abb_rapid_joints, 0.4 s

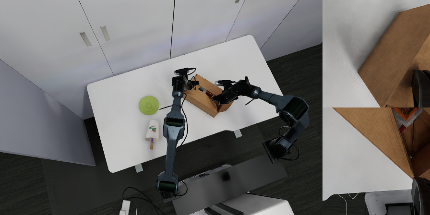R joints 25 107 -66 13 44 28, 318 -112 201, 4 21 -98, -19 -96 -22, 0. L joints -27 150 -126 -20 55 -4, 482 -6 128, 10 -40 -91, -23 -90 37, 0. Camera 48 321 1455, 26 -9 -96, -32 -95 0
T_ROB_R: MoveAbsJ [24.9,107.2,-66.0,13.1,44.5,28.1], vmax, fine, tool0;
T_ROB_R: g_MoveTo 0.0;
T_ROB_L: MoveAbsJ [-26.9,149.6,-126.3,-20.2,54.8,-3.8], vmax, fine, tool0;
T_ROB_L: g_MoveTo 0.0;

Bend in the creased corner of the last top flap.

T_ROB_R: MoveAbsJ [27.2,106.4,-64.9,9.5,48.0,12.2], vmax, fine, tool0;
T_ROB_L: MoveAbsJ [-26.9,150.5,-126.7,-19.4,54.5,-4.5], vmax, fine, tool0;
